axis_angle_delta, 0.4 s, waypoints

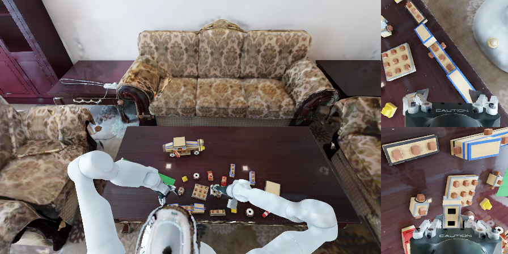R 521 -159 88, 45 45 -77, 6 85 53, 31. L 432 98 111, 3 -32 -95, -81 55 -21, 79. Camera -81 -59 1262, 70 4 -71, 3 -100 -3

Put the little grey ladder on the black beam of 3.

right position: 1.0 10.4 2.2; rotation: 0.93 0.34 -0.12 32.5; gripper: 0.0
left position: 2.3 -0.7 0.5; rotation: -0.40 -0.38 -0.83 31.3; gripper: 8.0
